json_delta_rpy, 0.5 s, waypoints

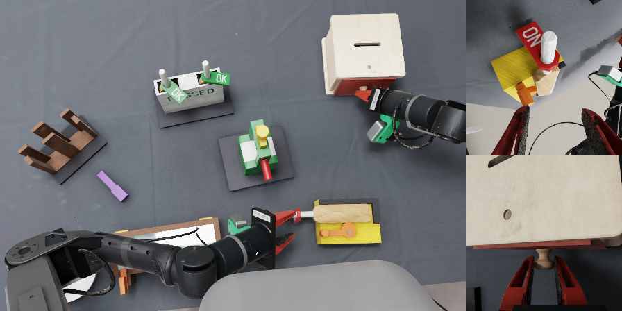R 506 -272 60, 54 38 -75, -9 -86 -50, 24. L 235 -53 115, 26 -77 -58, 87 -8 49, 41. Camera 211 64 921, 22 -3 -98, -12 -99 0

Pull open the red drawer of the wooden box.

{"right": {"position": {"x": -33.7, "y": 2.4, "z": 1.0}, "rotation": {"roll": 0.0, "pitch": 0.0, "yaw": 0.2}, "grip": 0.17}, "left": {"position": {"x": 0.1, "y": 0.0, "z": -0.1}, "rotation": {"roll": 0.0, "pitch": 0.0, "yaw": -0.1}}}
